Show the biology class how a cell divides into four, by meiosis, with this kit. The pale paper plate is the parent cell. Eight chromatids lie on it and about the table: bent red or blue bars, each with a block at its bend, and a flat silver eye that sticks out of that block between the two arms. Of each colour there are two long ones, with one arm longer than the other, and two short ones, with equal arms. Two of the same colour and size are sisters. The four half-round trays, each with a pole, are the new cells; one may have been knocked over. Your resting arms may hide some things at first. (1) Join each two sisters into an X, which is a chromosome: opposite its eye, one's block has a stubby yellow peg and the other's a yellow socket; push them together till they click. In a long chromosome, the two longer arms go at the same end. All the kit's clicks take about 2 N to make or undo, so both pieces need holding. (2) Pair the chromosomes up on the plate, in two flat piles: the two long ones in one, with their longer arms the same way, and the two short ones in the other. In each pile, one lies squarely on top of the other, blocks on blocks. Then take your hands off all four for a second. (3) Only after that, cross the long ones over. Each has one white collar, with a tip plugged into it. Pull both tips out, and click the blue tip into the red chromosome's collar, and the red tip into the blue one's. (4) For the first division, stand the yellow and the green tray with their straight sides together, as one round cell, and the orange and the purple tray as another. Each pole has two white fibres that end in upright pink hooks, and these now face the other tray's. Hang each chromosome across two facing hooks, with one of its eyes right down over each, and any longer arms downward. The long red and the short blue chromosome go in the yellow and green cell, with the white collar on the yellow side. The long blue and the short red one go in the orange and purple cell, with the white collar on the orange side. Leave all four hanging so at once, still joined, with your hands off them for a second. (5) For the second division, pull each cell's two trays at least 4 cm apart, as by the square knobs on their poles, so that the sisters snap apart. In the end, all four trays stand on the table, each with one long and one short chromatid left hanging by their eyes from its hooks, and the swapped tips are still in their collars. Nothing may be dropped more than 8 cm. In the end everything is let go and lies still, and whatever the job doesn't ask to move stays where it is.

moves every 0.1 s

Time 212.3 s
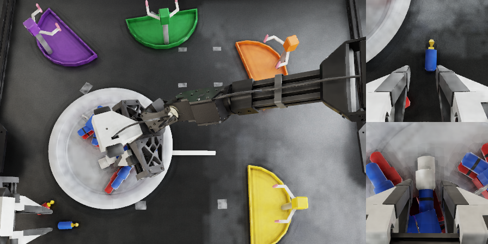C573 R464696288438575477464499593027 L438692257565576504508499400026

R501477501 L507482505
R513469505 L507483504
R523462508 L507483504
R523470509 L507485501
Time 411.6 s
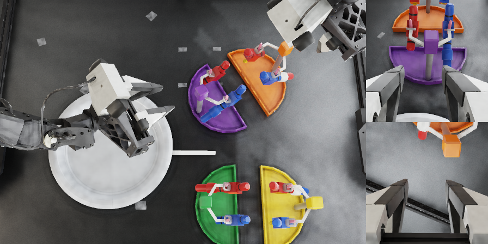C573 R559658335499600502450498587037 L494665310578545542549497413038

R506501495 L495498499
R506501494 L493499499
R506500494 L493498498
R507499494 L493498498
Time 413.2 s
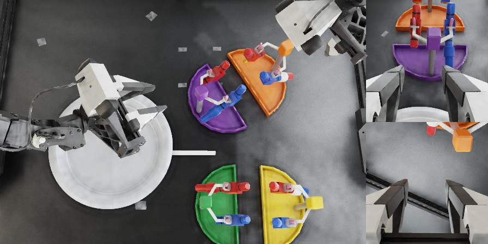C573 R562657332500600501450499587037 L491663310578545542548498413038

hold
L500502500
hold
hold
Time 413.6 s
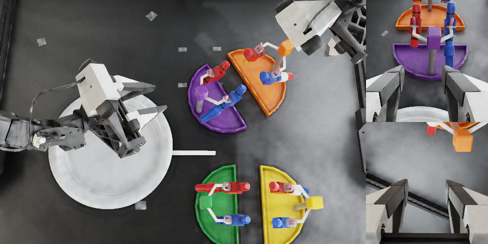C573 R562658332500600501450499587037 L491664310578545542548498413038

hold
hold
hold
hold
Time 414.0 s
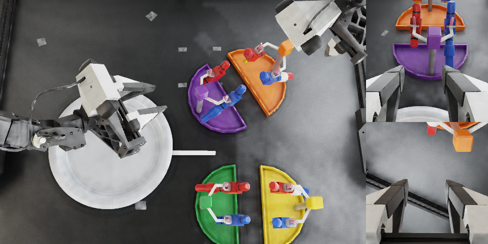C573 R562658332500600501450499587037 L491664310578545542548498413038

hold
hold
hold
hold
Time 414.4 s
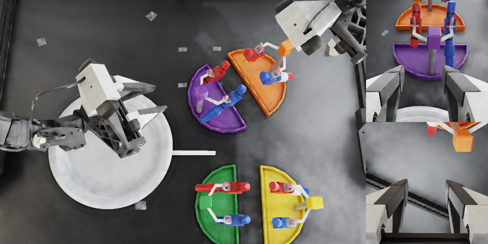C573 R562658332500600501450499587037 L491664310578546542548498413038

done
